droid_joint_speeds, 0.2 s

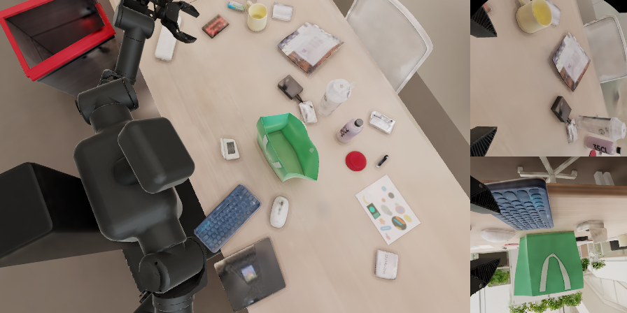R joints 49 -60 63 -108 46 38 -78, 25 -220 84, 92 36 -15, 18 -6 98, 58. L joints 1 28 51 -102 -17 31 -93, 381 549 218, 72 -39 -58, -50 -87 -3, 108. Camera 160 -222 1215, 11 23 -97, 90 -44 0

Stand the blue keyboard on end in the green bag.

[-0.27, 0.47, 0.08, 0.99, 0.29, -0.01, -0.20, 0.46, 0.00, 0.00, 0.00, 0.00, 0.00, 0.00, 0.00, 0.00]
